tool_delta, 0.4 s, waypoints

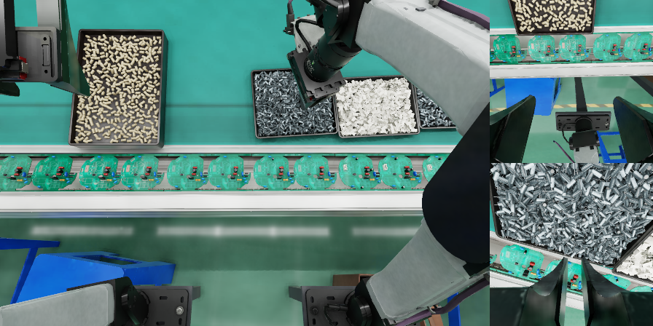R 134 449 342, -14 94 32, 93 1 37, 15. L -245 250 217, 2 89 46, 100 -1 -1, 87. Camera 558, 0 91 41, 100 0 0

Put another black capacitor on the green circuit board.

R494498539499499500501 L500500500
